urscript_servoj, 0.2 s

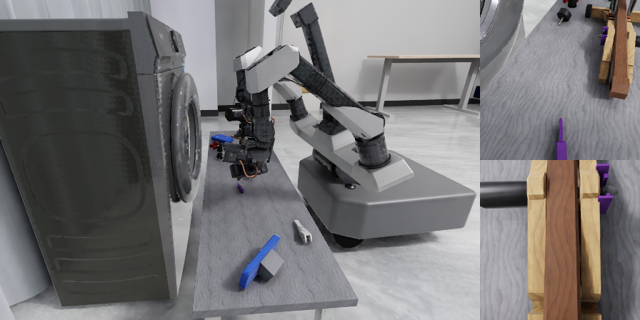R joints 35 122 -57 1 -4 -54, 267 -119 352, -2 16 -99, 100 -7 -3, 19. L joints -1 122 -47 -18 -45 74, 332 214 373, 12 -70 -71, -98 -19 2, 28. Camera 451 1023 770, -12 -92 -37, -99 13 -1
servoj([0.6176, 2.1350, -0.9864, 0.0115, -0.0689, -0.9474]) # right
rq_move(200) # right
servoj([-0.0252, 2.1222, -0.8252, -0.3192, -0.7808, 1.2930]) # left
rq_move(175) # left

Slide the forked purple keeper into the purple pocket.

servoj([0.6136, 2.1344, -1.0023, 0.0313, -0.0632, -0.9532]) # right
rq_move(255) # right
servoj([-0.0019, 2.1452, -0.8218, -0.3421, -0.7871, 1.3120]) # left
